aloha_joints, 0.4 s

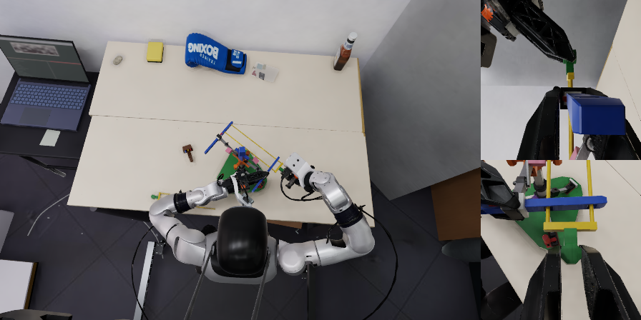R joints 89 -119 -129 -19 90 65 30, 258 -128 223, 40 55 -73, 81 -59 -1, 14. L joints -44 48 -47 -37 30 4 -13, 245 -63 219, 36 -93 0, -1 0 -100, 18. Camera -13 14 1079, 33 1 -94, 6 -100 1
[-0.761, 0.838, -0.821, -0.654, 0.525, 0.064, -0.229, 0.22, 1.558, -2.072, -2.251, -0.326, 1.565, 1.128, 0.515, 0.18]

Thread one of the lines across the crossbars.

[-0.761, 0.838, -0.821, -0.654, 0.525, 0.063, -0.230, 0.00, 1.554, -2.080, -2.247, -0.321, 1.569, 1.131, 0.504, 0.00]
